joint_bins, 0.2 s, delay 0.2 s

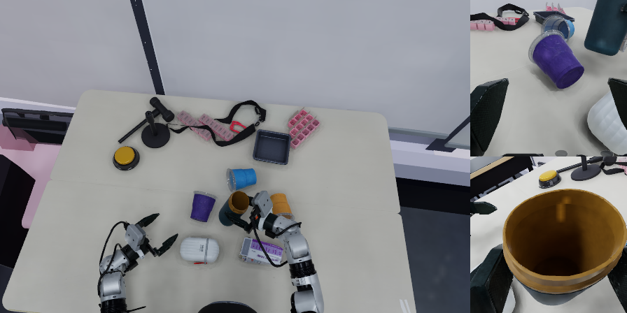R joints -45 -20 11 16 31 38 40, 377 4 114, 44 87 -24, 82 -49 -31, 66. L joints -7 36 14 9 -31 9 -57, 314 195 86, 72 -68 -14, -67 -73 13, 82. Camera 37 5 1104, 45 1 -89, 6 -100 2

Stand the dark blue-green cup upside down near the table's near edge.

121 143 111 149 147 129 133 79 115 112 130 136 114 125 123 255
